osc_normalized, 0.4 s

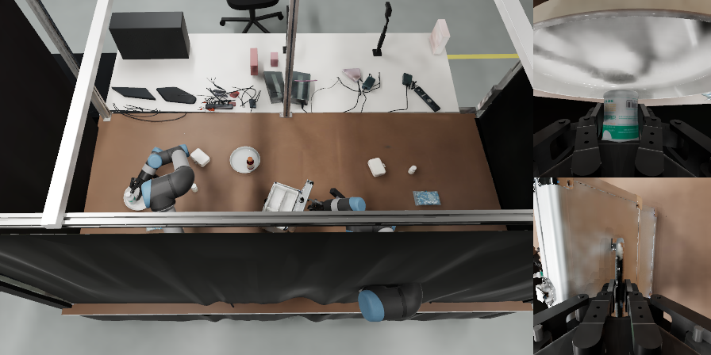R 247 -82 233, 24 65 -72, -25 -68 -69, 10. L 389 900 51, -76 50 -42, -55 -83 1, 38. Camera -493 146 2055, 45 0 -89, 1 -100 0

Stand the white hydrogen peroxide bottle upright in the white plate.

[0.000, 0.000, 0.000, 0.000, 0.000, 0.000, 1.00, 0.001, 0.001, -0.052, 0.000, 0.000, 0.000, -0.36]
